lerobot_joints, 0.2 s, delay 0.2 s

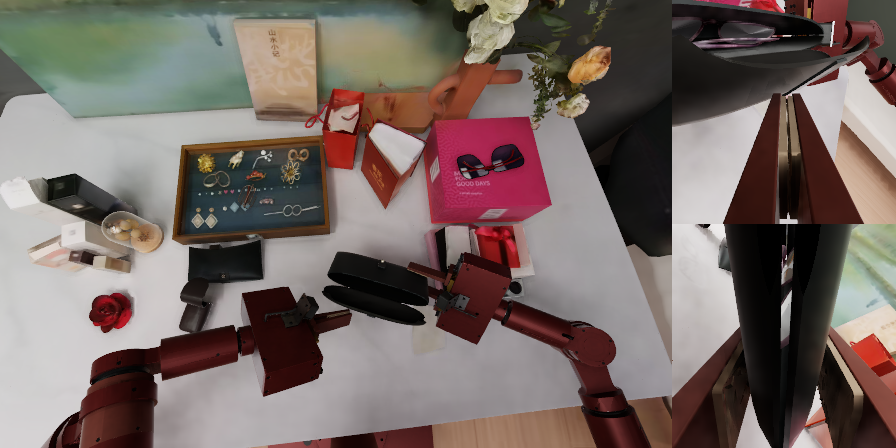R joints 108 -75 -107 -81 92 53 -122, 410 -93 135, 41 89 -19, 70 -18 69, 25. L joints 66 83 -47 -113 -48 63 -18, 333 39 194, 20 -88 -43, -69 -44 57, 0. Camera 322 46 683, 33 0 -95, 0 -100 0
{"right_j1.pos": 107.8, "right_j2.pos": -74.9, "right_j3.pos": -107.0, "right_j4.pos": -80.6, "right_j5.pos": 92.4, "right_j6.pos": 53.5, "right_j7.pos": -121.9, "right_grip.pos": 33, "left_j1.pos": 66.5, "left_j2.pos": 83.2, "left_j3.pos": -46.7, "left_j4.pos": -113.1, "left_j5.pos": -48.2, "left_j6.pos": 63.5, "left_j7.pos": -18.2, "left_grip.pos": 0}

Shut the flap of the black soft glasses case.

{"right_j1.pos": 105.0, "right_j2.pos": -75.8, "right_j3.pos": -107.1, "right_j4.pos": -81.7, "right_j5.pos": 94.7, "right_j6.pos": 50.4, "right_j7.pos": -136.4, "right_grip.pos": 19, "left_j1.pos": 67.7, "left_j2.pos": 82.4, "left_j3.pos": -46.8, "left_j4.pos": -113.2, "left_j5.pos": -46.8, "left_j6.pos": 55.9, "left_j7.pos": -9.0, "left_grip.pos": 0}
